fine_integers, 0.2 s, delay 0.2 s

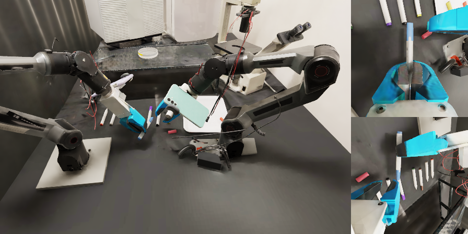R 130 -33 71, 26 57 -78, 33 71 63, 26. L 74 40 61, 2 -53 -85, -33 -81 49, 10. Camera -499 -22 569, 78 -8 -62, -11 -99 -1
13033,-3345,7074,6117,27718,9764,2635,7378,4046,6095,25608,-4224,1473,969

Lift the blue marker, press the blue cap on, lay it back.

16117,-15326,7148,2926,29801,4024,2664,18923,5395,5722,30538,-2007,3362,0
